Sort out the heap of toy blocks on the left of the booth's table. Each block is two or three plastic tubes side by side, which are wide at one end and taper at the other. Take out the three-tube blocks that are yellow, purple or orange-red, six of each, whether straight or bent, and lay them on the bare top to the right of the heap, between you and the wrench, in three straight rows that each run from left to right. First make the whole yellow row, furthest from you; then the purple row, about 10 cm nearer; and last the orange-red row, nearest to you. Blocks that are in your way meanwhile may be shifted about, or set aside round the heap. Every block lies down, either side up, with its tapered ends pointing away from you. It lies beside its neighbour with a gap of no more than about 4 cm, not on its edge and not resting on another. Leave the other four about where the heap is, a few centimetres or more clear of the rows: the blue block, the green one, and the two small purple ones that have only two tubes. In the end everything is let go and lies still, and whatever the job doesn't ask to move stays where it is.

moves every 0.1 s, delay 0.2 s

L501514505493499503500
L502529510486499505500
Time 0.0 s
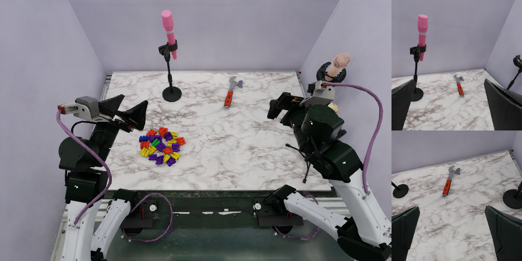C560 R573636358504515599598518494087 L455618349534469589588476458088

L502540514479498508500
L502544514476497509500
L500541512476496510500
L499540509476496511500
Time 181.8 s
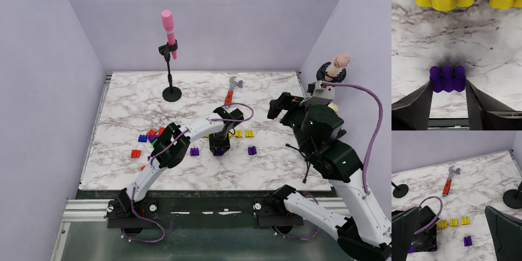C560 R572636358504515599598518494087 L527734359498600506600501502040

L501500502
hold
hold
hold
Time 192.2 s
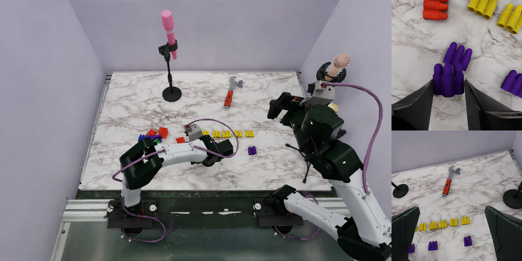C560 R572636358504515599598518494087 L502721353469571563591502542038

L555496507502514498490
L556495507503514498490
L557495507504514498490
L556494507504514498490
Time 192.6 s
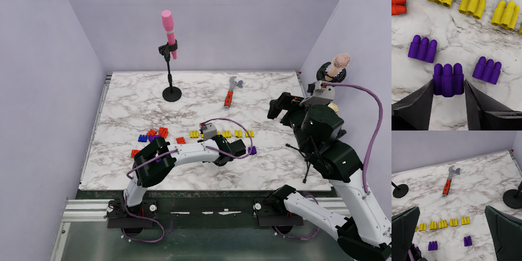C560 R572636358504515599598518494087 L516722355476571566595503531038

L556494507504513498490
L557493507504513498490
L557493508505513498490
L555495506505512499490
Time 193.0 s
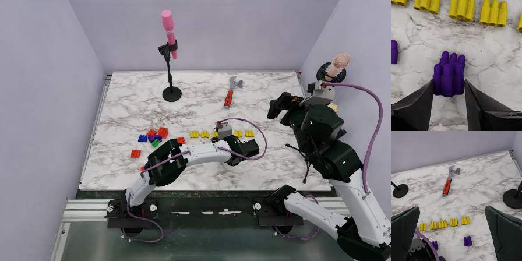C560 R572636358504515599598518494087 L531722358484569570598502520038

L554496505505512499490
L546496504504510499490
L536498502503509500490
L528498501503507501490
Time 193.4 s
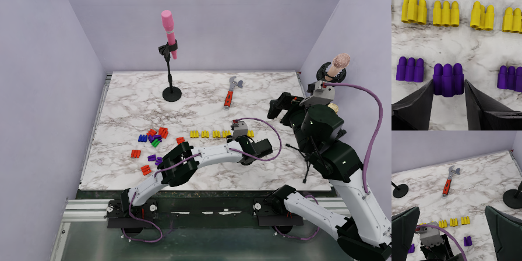C560 R572636358504515599598518494087 L547723361493567574600501509038

L521501500502505500490
L516505498502504500490
L510507496501503500490
L510506496501503499490
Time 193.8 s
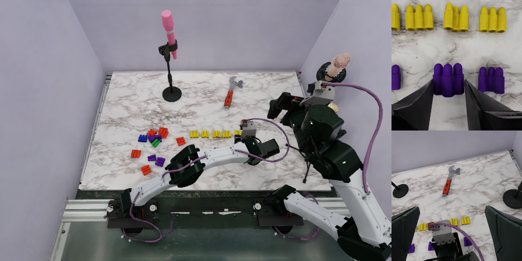C560 R572636358504515599598518494087 L552726362495565575600502505038

L510503496501502497490
L510501496501502497490
L510501496501502497490
L509500496501502497490
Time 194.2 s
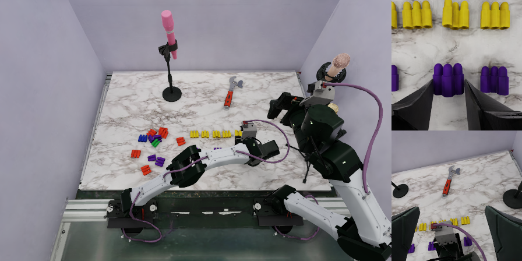C560 R572636358504515599598518494087 L552727362494565575600504504038

L509504496501502497490
L509507496501502497490
L508508496501502498490
L508507497501501497490
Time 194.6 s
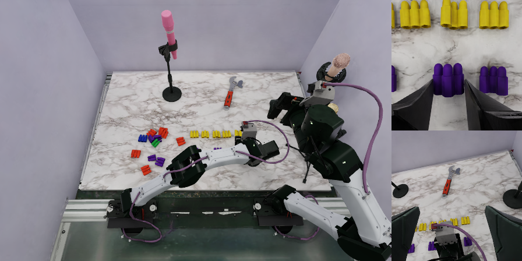C560 R572636358504515599598518494087 L553728362495565576600503504038

L507506498
L506508498
L506508498
L506506498
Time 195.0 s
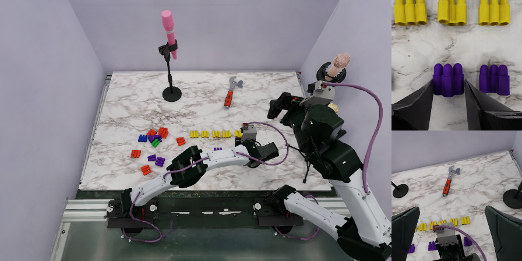C560 R572636358504515599598518494087 L553730362495565576600503504038

L506506498
L506504498
L506503498
L505503498
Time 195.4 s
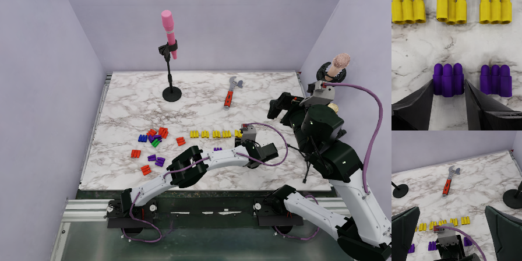C560 R572636358504515599598518494087 L553732362496565576600502504038

L505502498
L504501498
L503501498
L502501499
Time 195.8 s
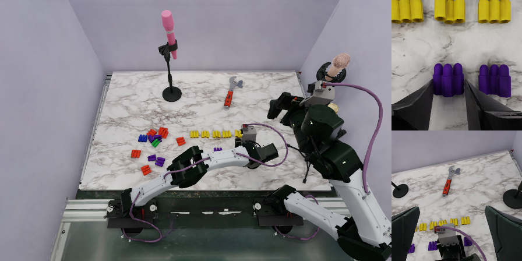C560 R572636358504515599598518494087 L554732361497565576600501503038

hold
hold
hold
hold
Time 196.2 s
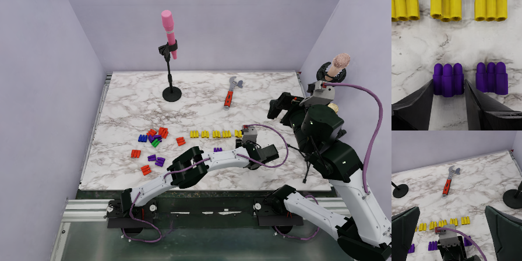C560 R572636358504515599598518494087 L555732361497565576600501503038

hold
L499499500500500500514
L499499500500500501513
L499499500500500500511
hold
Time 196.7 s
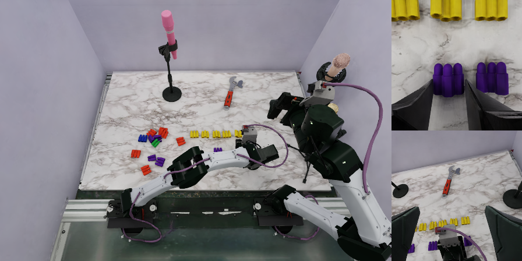C560 R572636358504515599598518494087 L555732361497565576600501503049

L502495501
L504491501
L504485500
L503479499
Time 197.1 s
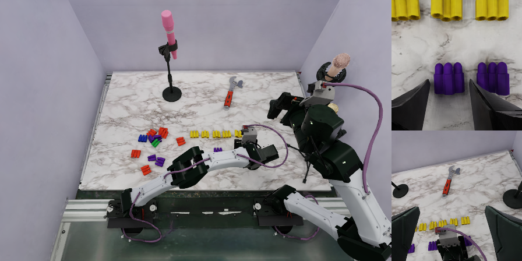C560 R572636358504515599598518494087 L555732361497565576600501503049

L500469496
L498461493
L484462491497498498528
L470467489495495495528
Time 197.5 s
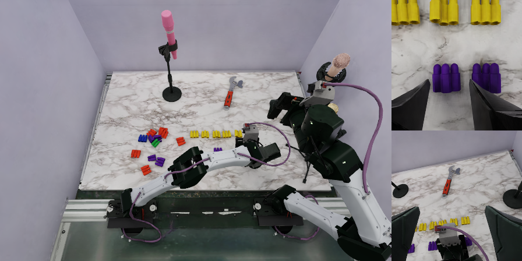C560 R572636358504515599598518494087 L556727361497565576600501503049

L456469487493493493520
L471465491494494490500
L477463495493492483500
L476471498492489480500
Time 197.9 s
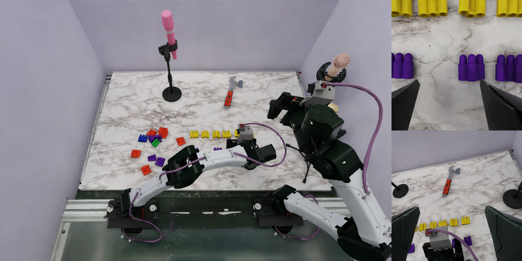C560 R572636358504515599598518494087 L544725356491568573600506506077

L466484496489489483500
L465485496488487482500
L468483496488486479500
L474483495489487480500
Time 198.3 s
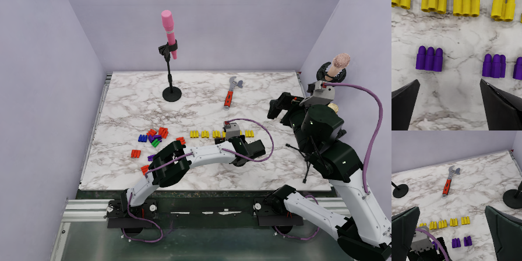C560 R572636358504515599598518494087 L533722356490573568599498517077

L472483494489486481500
L472484494488485480500
L475488492489487483500
L471488492488486483500
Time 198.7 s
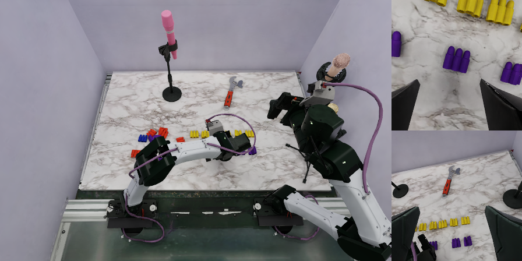C560 R572636358504515599598518494087 L521721355490580560595489531077

L470488492488485483500
L475489492489487485500
L471488492488485485500
L470489491488485485500
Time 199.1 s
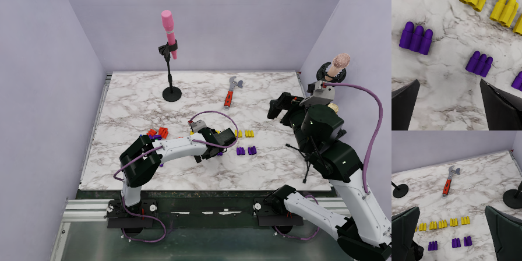C560 R572636358504515599598518494087 L509721354489586550588485546077

L473492489488487487500
L469491489488485488500
L469491488487484488500
L471493487488486490500
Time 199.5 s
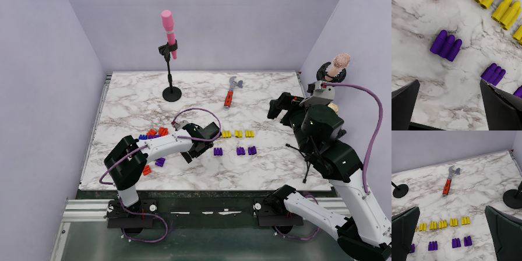C560 R572636358504515599598518494087 L499720355490590542578481559077

L466493487487485490500
L464493486487484490500
L468494485488486491500
L464494484487485492500
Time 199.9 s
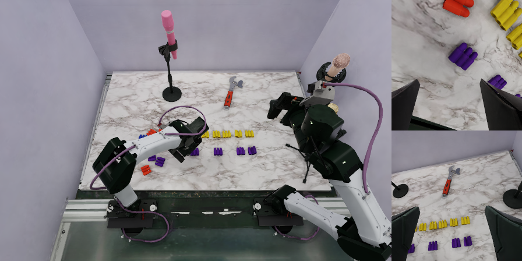C560 R572636358504515599598518494087 L489720354490594533567482572077

L465494483487485492500
L468495483487487493500
L463497483487485493500
L463498482487485493500
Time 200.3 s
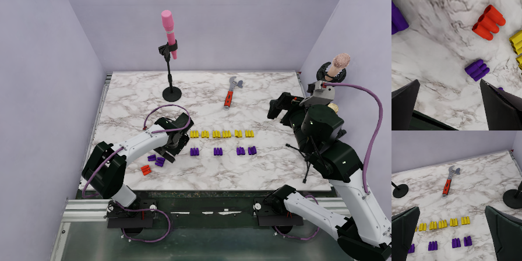C560 R572636358504515599598518494087 L476720353489597523553486584077

L466500482487487494500
L468504482488487494500
L472509482488489494500
L482508483490493494500
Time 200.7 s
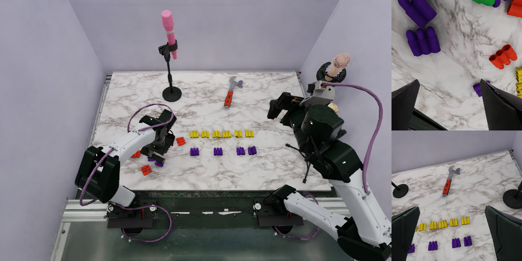C560 R572636358504515599598518494087 L464721352488598513537493593077

L490511487493495494500
L499513490495498494500
L502514491496499495500
L504514495497499495500
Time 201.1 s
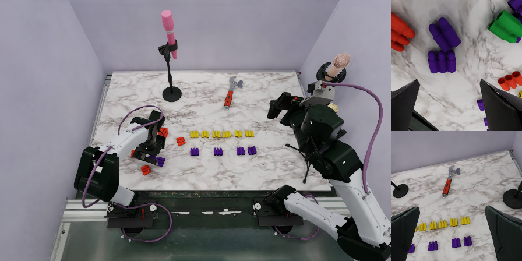C560 R572636358504515599598518494087 L457726349487599504529500596077

L505514498498499495500
L505512498498499495500
L505511497498499495500
L506508498498499494500
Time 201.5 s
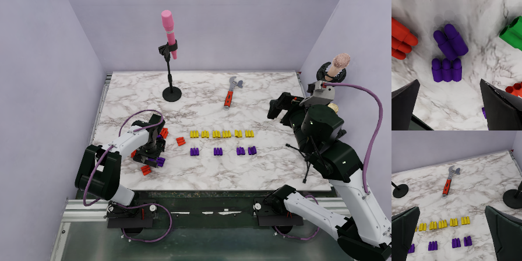C560 R572636358504515599598518494087 L457731348487599503529501596077

L506507498498500494500
L505507497498500495500
L505507497498500495500
L505507496497500495500
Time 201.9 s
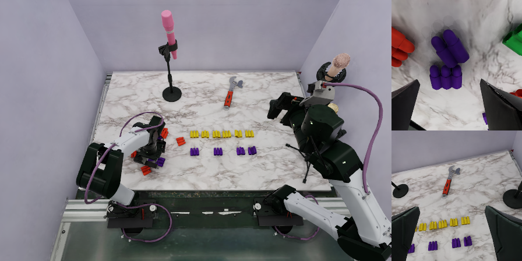C560 R572636358504515599598518494087 L457733349488599504529500596077

L505507496497500495500
L505505496497500495500
L505502495497500495500
L505500495497500495500
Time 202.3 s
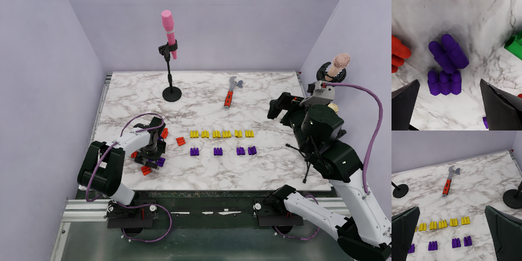C560 R572636358504515599598518494087 L457735349488599504529500596077

L505500495497500495500
L505500495497500495500
L505500495497500495500
L504500495497500496500
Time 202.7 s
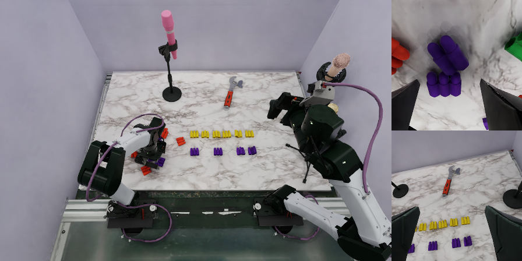C560 R572636358504515599598518494087 L457736349488599504529500596077

L503500496498500497500
L502500496
L500500497
hold
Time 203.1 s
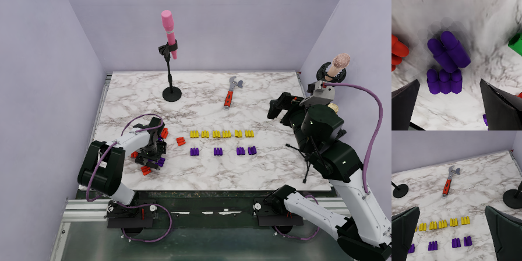C560 R572636358504515599598518494087 L458736348492600502529500596077

hold
hold
L499499500500500501460
L499499500500500501460
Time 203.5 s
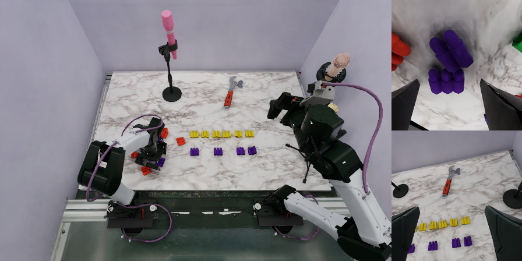C560 R572636358504515599598518494087 L458736348493600501529501596077

L499498500500500501460
L499498500500500501485
L499498500500500501486
L499498501500500501486
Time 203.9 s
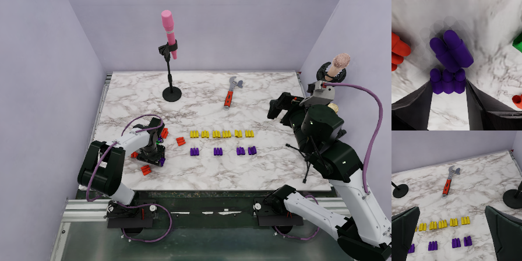C560 R572636358504515599598518494087 L458736347492600501529501596040

L500498502
L500498502
L500494502
L500490502
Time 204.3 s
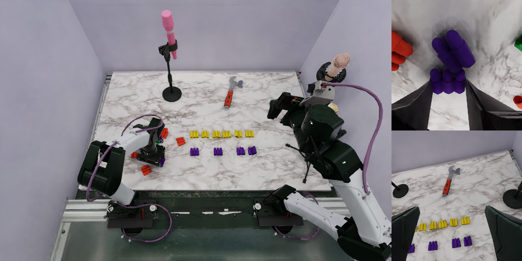C560 R572636358504515599598518494087 L458736347492600500529502596040

L500484503
L501478504
L507470505503505499490
L513464506503511499490
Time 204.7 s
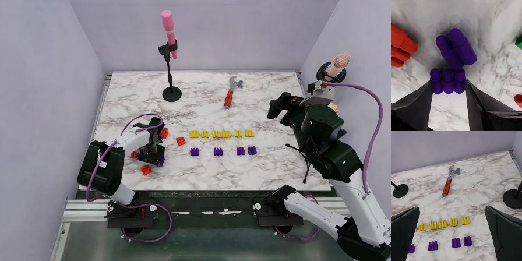C560 R572636358504515599598518494087 L458733347491600499529504596040

L524468507502518499490
L534474507500524499490
L539485505499527499490
L540494505497528500490
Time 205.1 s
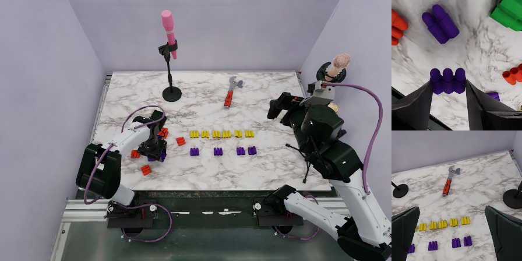C560 R572636358504515599598518494087 L464723350493600504541499591040

L539500505497528500490
L540500506498528499490
L541500507499528498490
L541500507500528498490
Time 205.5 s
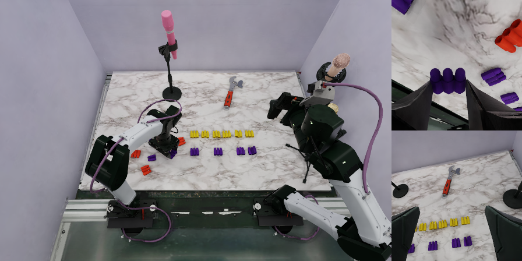C560 R572636358504515599598518494087 L477721353493600504566502575040

L542500507499529498490
L542501507499529498490
L542501508499529498490
L542501506499529498490
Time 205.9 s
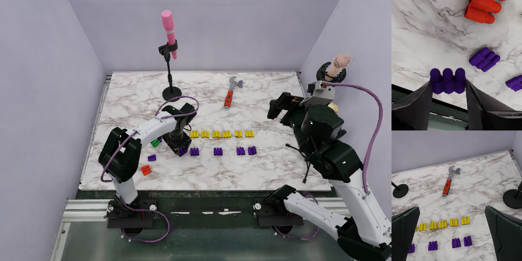C560 R572636358504515599598518494087 L487721355494600506582501557040

L543502506499529498490
L544502506499530499490
L544505505499528499490
L542507505499527499490
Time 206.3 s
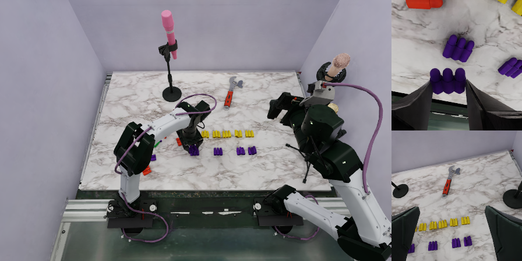C560 R572636358504515599598518494087 L499721359496600508594501533040

L535512502499524499490
L528514502499521499490
L519517500499515499490
L514517500499510498490
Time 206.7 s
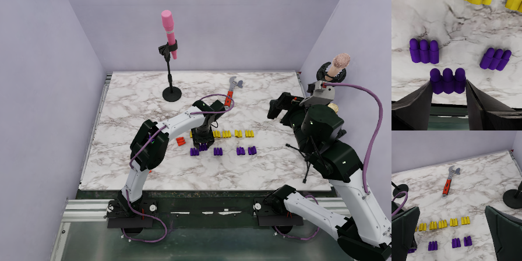C560 R572636358504515599598518494087 L510724361497600509599502511040

L512516500500506497490
L512515501500504496490
L511514500500503496490
L510514499500503497490
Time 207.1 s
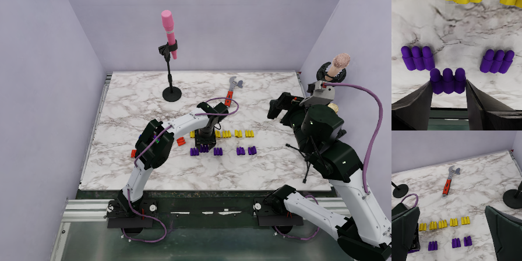C560 R572636358504515599598518494087 L510726361496600509600503504040

L509513498499502498490
L509511498499502498490
L509513498499502498490
L509515498500502497490
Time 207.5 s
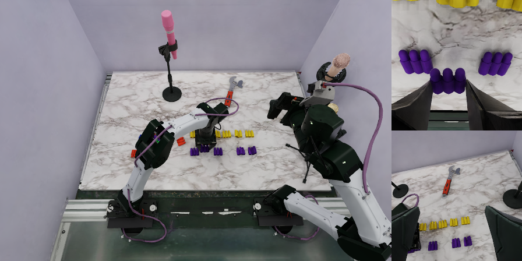C560 R572636358504515599598518494087 L511728361496600509600503504040

L508516498500502497490
L507516498499502498490
L508514499500501497490
L508513499500501497490
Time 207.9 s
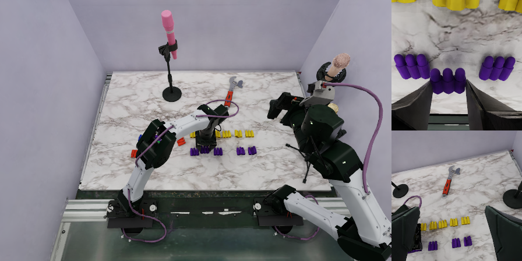C560 R572636358504515599598518494087 L511731360496600509600503503040

L507513499
L507511498
L507510499
L506509498
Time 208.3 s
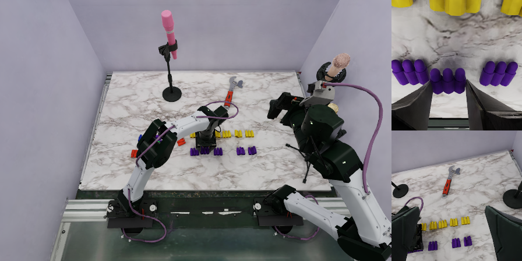C560 R572636358504515599598518494087 L511732361497600509600503503040

L506509497
L505508497
L505508497
L505506497
